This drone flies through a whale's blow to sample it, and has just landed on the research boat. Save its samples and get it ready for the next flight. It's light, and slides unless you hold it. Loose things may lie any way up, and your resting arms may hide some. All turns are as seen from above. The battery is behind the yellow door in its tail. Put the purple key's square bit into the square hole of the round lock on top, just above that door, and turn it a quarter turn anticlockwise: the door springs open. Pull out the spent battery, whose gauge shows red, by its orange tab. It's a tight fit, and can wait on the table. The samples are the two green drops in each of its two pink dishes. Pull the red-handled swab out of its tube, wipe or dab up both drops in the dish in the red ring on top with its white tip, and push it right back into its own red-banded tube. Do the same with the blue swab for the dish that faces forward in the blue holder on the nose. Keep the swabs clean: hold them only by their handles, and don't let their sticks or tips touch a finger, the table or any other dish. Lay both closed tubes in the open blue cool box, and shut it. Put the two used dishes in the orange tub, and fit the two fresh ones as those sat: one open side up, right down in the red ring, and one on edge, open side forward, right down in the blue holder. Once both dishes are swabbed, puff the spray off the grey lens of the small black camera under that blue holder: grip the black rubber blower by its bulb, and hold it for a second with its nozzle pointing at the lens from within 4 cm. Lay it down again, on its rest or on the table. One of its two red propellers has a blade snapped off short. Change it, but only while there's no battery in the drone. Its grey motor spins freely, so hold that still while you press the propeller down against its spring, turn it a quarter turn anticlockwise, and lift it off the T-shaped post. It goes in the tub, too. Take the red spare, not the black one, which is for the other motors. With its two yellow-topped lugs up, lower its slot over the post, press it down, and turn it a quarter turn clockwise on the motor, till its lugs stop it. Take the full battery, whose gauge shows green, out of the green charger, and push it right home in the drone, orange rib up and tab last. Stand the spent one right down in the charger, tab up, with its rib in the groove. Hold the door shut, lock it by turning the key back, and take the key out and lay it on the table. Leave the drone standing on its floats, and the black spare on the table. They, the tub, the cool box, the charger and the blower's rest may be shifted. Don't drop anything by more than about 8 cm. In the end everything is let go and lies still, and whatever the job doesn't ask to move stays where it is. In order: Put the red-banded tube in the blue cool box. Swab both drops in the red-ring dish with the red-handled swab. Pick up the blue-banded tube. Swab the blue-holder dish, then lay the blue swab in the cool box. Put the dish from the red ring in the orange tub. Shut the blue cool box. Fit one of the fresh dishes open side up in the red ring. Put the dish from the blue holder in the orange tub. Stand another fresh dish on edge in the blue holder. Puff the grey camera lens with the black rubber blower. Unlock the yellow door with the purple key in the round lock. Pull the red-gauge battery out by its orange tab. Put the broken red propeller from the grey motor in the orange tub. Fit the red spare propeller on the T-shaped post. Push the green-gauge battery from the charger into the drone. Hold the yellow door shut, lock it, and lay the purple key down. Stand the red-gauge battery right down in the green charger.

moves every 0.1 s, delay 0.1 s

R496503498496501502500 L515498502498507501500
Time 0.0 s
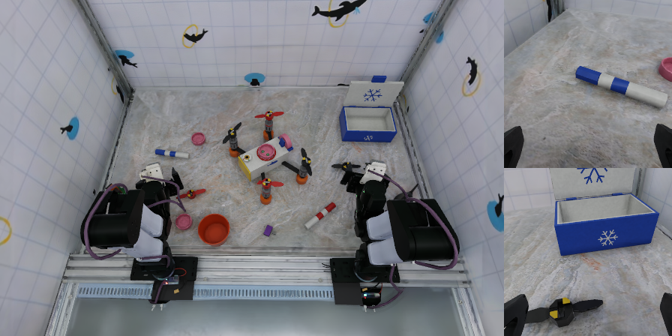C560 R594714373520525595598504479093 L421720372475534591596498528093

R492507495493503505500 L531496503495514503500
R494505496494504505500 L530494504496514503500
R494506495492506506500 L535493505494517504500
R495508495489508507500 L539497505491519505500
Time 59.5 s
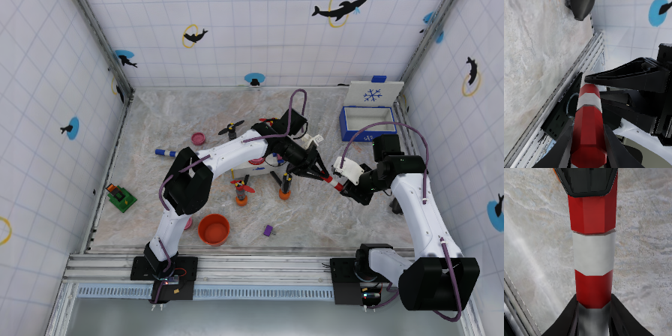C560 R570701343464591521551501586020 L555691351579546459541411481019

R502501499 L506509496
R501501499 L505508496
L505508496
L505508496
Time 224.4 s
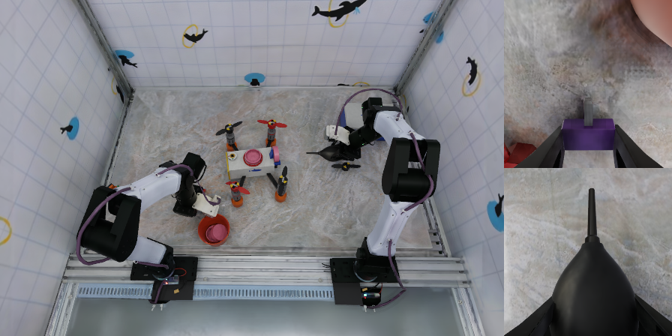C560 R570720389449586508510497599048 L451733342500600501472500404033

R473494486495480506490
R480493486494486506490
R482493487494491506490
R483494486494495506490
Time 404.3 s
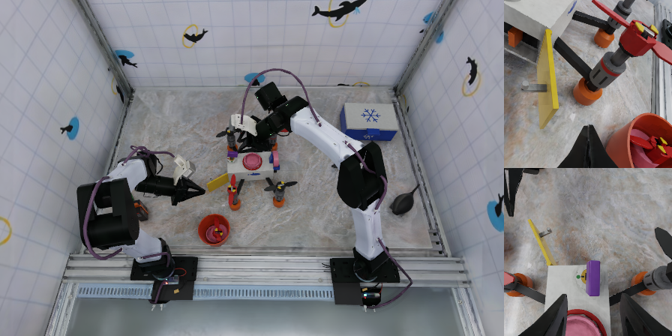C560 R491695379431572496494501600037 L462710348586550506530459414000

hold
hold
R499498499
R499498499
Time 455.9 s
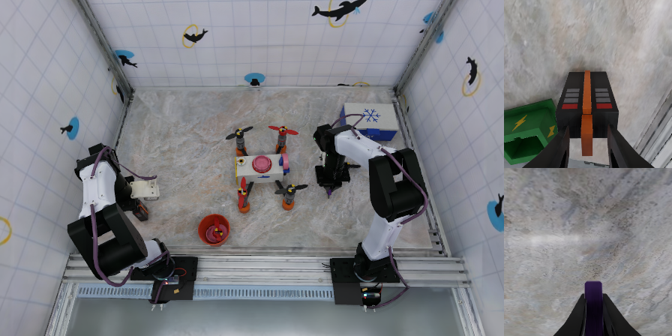C560 R565728355505598481600495499010 L408714338497600500524501403027

R492503492497499506520
R493502492496499506516
R493502491496499506500
R494501492497499505500
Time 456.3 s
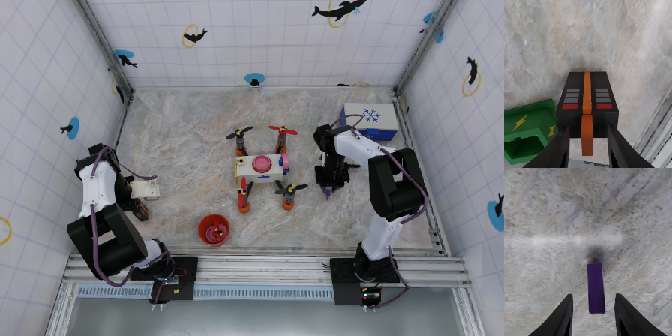C560 R564728355503598481600497500029 L408714338497600500524501403027

R496501493497499503500
R497500496
R499499499
R500490500
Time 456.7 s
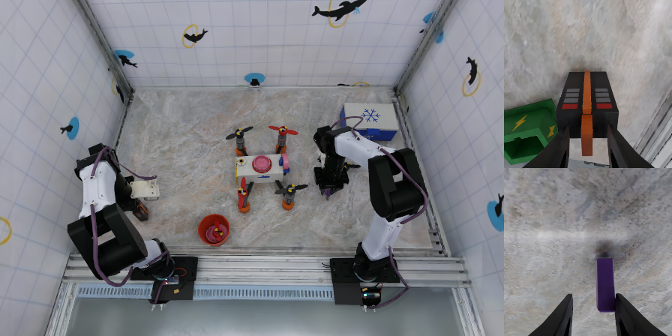C560 R563729354500598478600500500029 L408714338497600500524501403027

R500483502
R500477503
R500478504
R501479503
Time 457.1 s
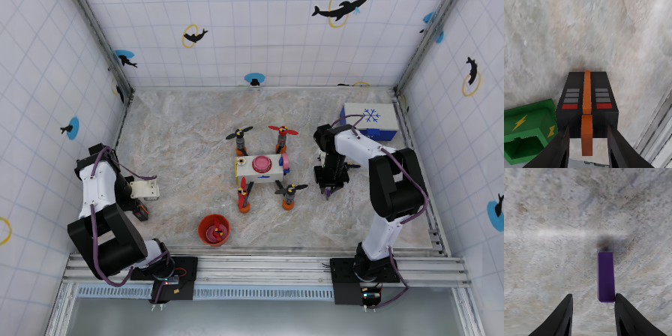C560 R563726354500598478600500501029 L408714338497600500524501403027

R502479501
R501478503
R501478504
R501479503
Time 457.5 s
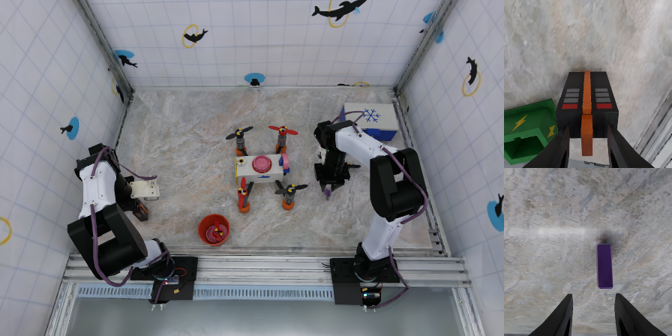C560 R563724354500597477600500501029 L408714338497600500524501403027

R501479503
R501478503
R501480503
R501484502
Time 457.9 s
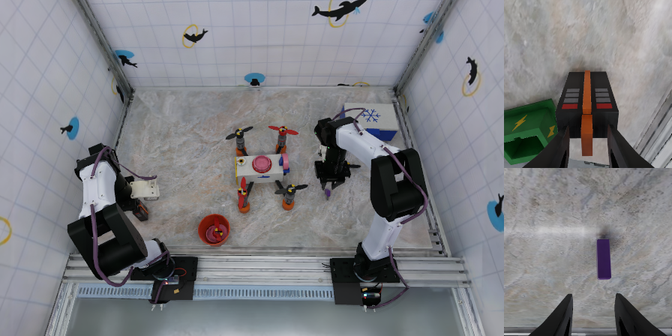C560 R563721355500597476600500501029 L408714338497600500524501403027

R501486501
R501486502
R501487502
R501487503503500500500
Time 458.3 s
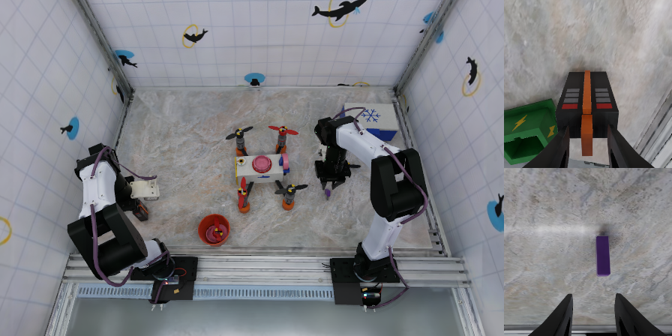C560 R563720355500597475600500501029 L408714338497600500524501403027

R501488503503500500500
R501491502
R501495501
hold
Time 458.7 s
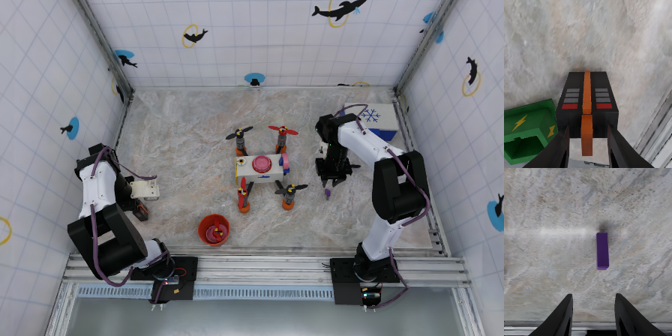C560 R563717355500598478600501501029 L408714338497600500524501403027

hold
hold
hold
L501500500500500499473
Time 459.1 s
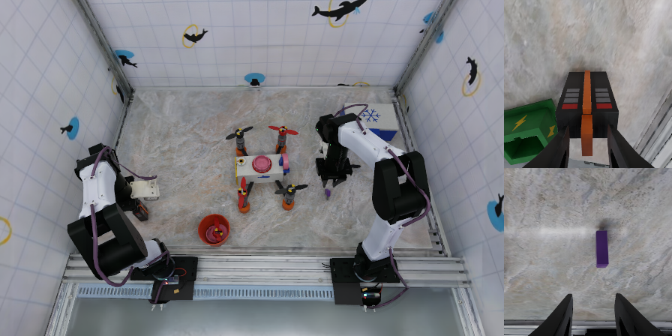C560 R563717355500597478600500501029 L408714338497600500524501403027

L501500500500500499473
L501500500500500499491
L501500500500500499494
L501500500500500499494
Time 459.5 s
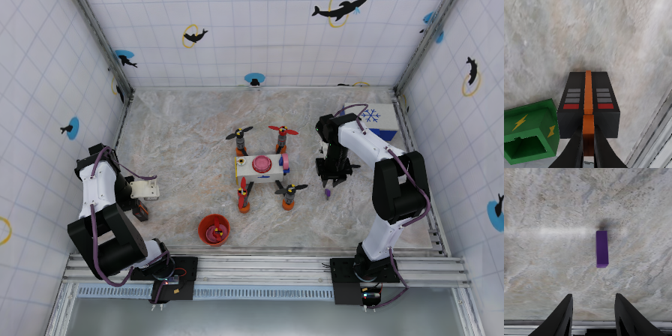C560 R563717355500597478600500501029 L408714338498600500524501403007

L501500500500500499494
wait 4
L503490497499500498494
L505480494497500497494
L499467500500497498494
L492458507504493499494
L482458514506490501494
